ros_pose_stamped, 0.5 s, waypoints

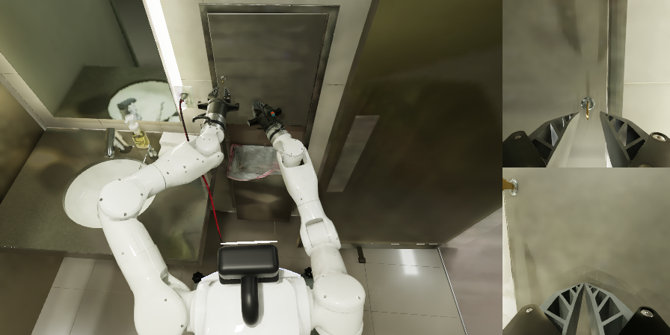R 785 -31 248, 90 44 5, 44 -90 0, 0. L 755 96 356, 100 -10 -1, 10 100 -1, 25. Camera -110 -8 1101, 56 0 -83, -3 -100 -2
right_pose: {position: {x: 0.7849, y: -0.0311, z: 0.2476}, orientation: {x: -0.670, y: -0.157, z: -0.707, w: 0.165}}
right_gripper: {position: 0.0000}
left_pose: {position: {x: 0.7553, y: 0.0962, z: 0.3555}, orientation: {x: 0.032, y: 0.709, z: -0.035, w: 0.704}}
left_gripper: {position: 0.0252}

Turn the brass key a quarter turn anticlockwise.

right_pose: {position: {x: 0.7850, y: -0.0320, z: 0.2471}, orientation: {x: -0.670, y: -0.156, z: -0.707, w: 0.165}}
left_pose: {position: {x: 0.7773, y: 0.0903, z: 0.3562}, orientation: {x: 0.035, y: 0.709, z: -0.039, w: 0.703}}
left_gripper: {position: 0.0125}
